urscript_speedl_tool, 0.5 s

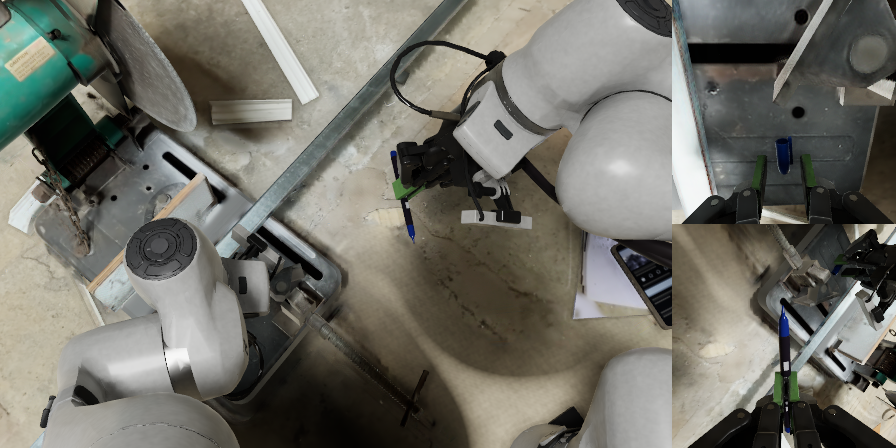R 87 713 319, -49 86 -9, -85 -50 -14, 7. L -166 903 180, 0 100 -3, 79 -1 -61, 34. Camera 1000, 0 93 36, 100 0 0

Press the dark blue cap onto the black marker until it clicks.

speedl(in_tool([0.000, 0.000, 0.000, 0.00, 0.00, 0.00]), a=5) # right
rq_move(255) # right
speedl(in_tool([0.000, 0.000, 0.022, 0.00, 0.00, 0.00]), a=5) # left
rq_move(160) # left
